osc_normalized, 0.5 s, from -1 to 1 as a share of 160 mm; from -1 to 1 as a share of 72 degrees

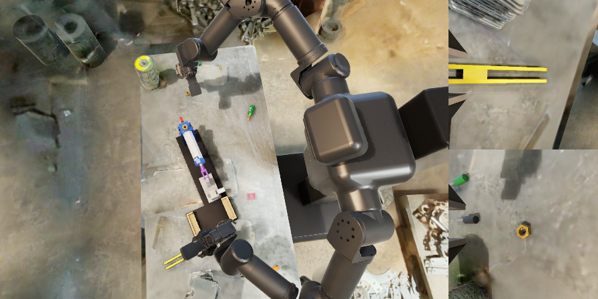R 449 -530 126, 11 -36 -93, 97 23 3, 31. L 470 228 73, 47 17 -87, 35 -94 0, 39. Camera 364 209 1220, -4 -31 -95, -99 12 0

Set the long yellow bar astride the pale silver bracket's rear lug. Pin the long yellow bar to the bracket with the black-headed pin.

[0.050, -0.326, -0.273, -0.018, 0.012, -0.008, 0.44, -0.001, -0.003, -0.001, -0.001, 0.002, 0.000, 0.25]
